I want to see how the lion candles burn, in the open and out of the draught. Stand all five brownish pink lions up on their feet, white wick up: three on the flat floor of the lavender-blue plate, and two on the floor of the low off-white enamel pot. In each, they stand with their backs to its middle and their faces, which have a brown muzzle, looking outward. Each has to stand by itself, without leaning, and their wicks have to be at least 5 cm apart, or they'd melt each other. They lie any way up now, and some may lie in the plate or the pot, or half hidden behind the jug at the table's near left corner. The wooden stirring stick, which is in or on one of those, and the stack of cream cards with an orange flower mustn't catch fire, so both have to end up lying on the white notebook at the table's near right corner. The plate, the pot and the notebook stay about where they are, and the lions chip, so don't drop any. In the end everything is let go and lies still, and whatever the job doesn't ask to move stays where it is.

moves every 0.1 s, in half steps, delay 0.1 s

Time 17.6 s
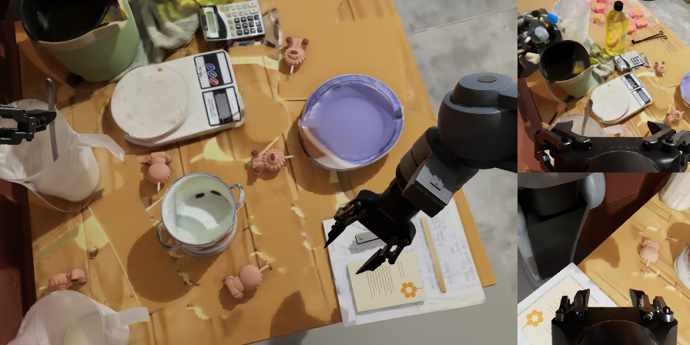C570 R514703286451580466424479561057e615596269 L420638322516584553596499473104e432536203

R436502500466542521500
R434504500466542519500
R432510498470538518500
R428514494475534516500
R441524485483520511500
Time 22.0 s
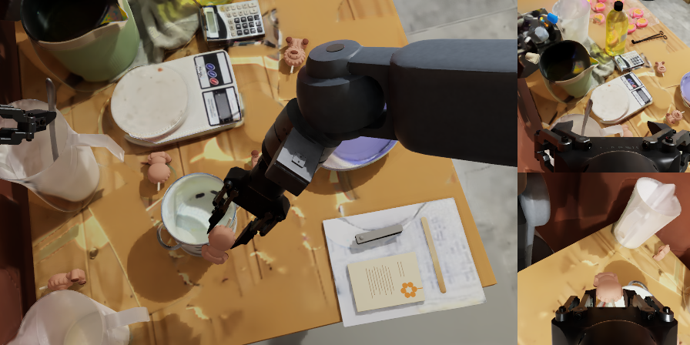C570 R471690291445576466420464547037e588592288 L420638322516584553596499473104e432536203

R474480540543462492490
R471480538543462492490
R470482540543464492490e453480504
R469486537545464492490e457488504
R466492539545466494490
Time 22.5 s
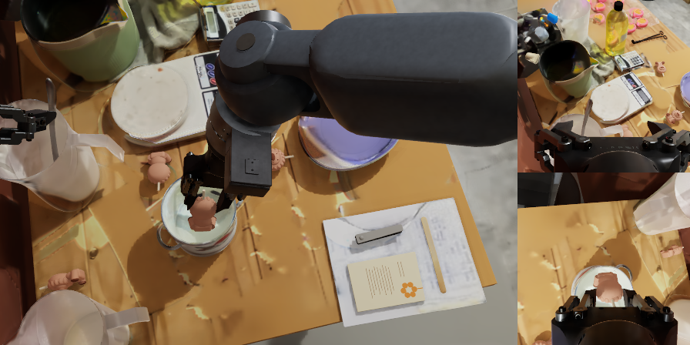C570 R465685304463592486408462497037e572583289 L420638322516584553596499473104e432536203

R467502537545466492490
R467512537545466492490
R474540526543470494490e467522515
R483564517543474494490e476542524
R491584493520484496490
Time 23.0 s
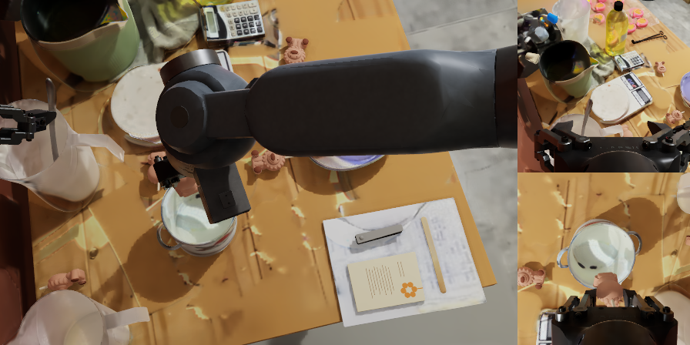C570 R457687316469594514411476461037e562581290 L420638322516584553596499473104e432536203

R495590484504492498490
R502572496
R501556492e506566523
R498528496e511552517
R498512496
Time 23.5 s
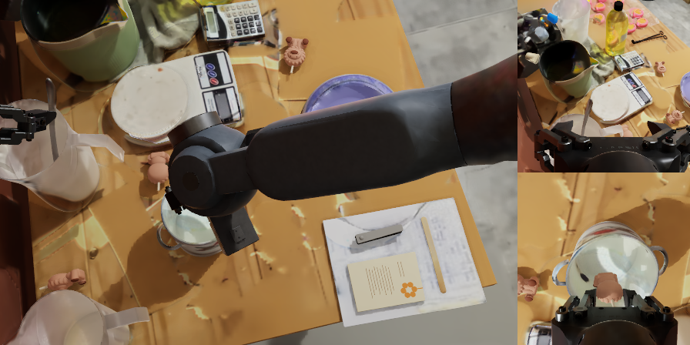C570 R457705315470593522414483452037e559593296 L420638322516584553596499473104e432536203

hold
hold
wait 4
R500502500502498496490
R500504502503498492490
R498506500501498494490e497528508
